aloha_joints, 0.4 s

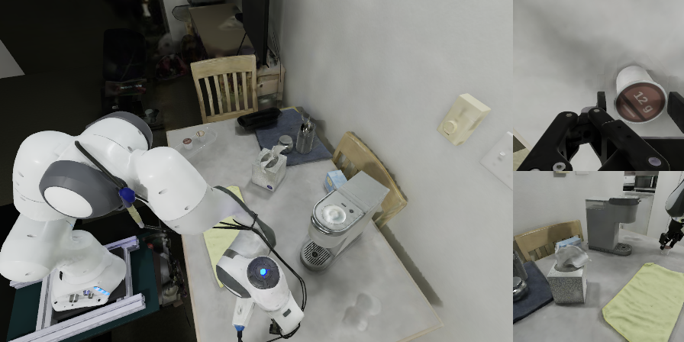R joints -15 31 -14 -125 29 165 -25, 499 -318 44, 15 -9 -98, 50 87 0, 63. Camera 361 -472 954, 23 61 -76, 93 -36 0
[-0.268, 0.548, -0.243, -2.180, 0.509, 2.877, -0.440, 0.71]

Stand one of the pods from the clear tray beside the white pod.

[-0.265, 0.544, -0.246, -2.187, 0.505, 2.873, -0.440, 0.71]
